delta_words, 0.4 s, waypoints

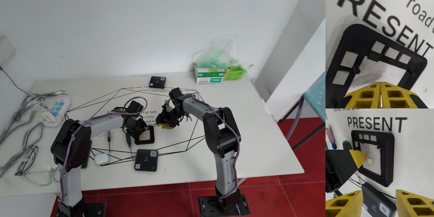R -33 756 499, -65 75 -6, 75 66 8, 35. L -133 811 493, 29 93 22, 75 -37 56, 0. Camera 846, -2 77 63, 100 3 0

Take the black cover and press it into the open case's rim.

R right 3 up 4 tipright 1 open 15 L left 3 up 32 near 1 tipright 1
